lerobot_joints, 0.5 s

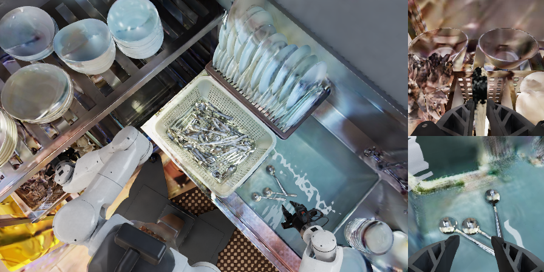R joints 23 9 -45 -90 43 10 51, 353 -427 181, 38 45 -81, 77 -64 0, 36. L joints 12 -92 135 -128 81 -7 -54, 102 584 163, 17 79 -59, 97 -24 -3, 10. Camera 233 -88 1367, 19 9 -98, 45 -89 0
{"right_j1.pos": 23.1, "right_j2.pos": 8.6, "right_j3.pos": -44.6, "right_j4.pos": -89.7, "right_j5.pos": 42.6, "right_j6.pos": 9.7, "right_j7.pos": 51.0, "right_grip.pos": 44, "left_j1.pos": 12.1, "left_j2.pos": -91.9, "left_j3.pos": 135.3, "left_j4.pos": -127.8, "left_j5.pos": 81.4, "left_j6.pos": -6.6, "left_j7.pos": -53.6, "left_grip.pos": 12}

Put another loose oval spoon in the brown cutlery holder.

{"right_j1.pos": 23.1, "right_j2.pos": 8.6, "right_j3.pos": -44.6, "right_j4.pos": -89.7, "right_j5.pos": 42.6, "right_j6.pos": 9.7, "right_j7.pos": 51.0, "right_grip.pos": 45, "left_j1.pos": 11.9, "left_j2.pos": -90.0, "left_j3.pos": 137.8, "left_j4.pos": -124.8, "left_j5.pos": 87.1, "left_j6.pos": -3.0, "left_j7.pos": -50.7, "left_grip.pos": 0}
